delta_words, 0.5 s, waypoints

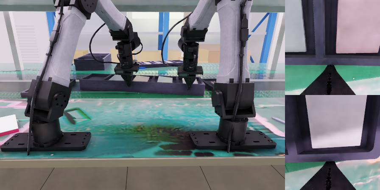R 206 223 772, 8 97 23, 98 -4 -19, 0. L -63 220 817, 6 97 24, 99 -2 -16, 0. Camera 263, 0 32 95, 100 0 0

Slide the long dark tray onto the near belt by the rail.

R right 6 up 13 away 83 tipaway 4 ccw 7 tipleft 2 L right 8 up 4 away 55 tipaway 3 ccw 7 tipleft 1
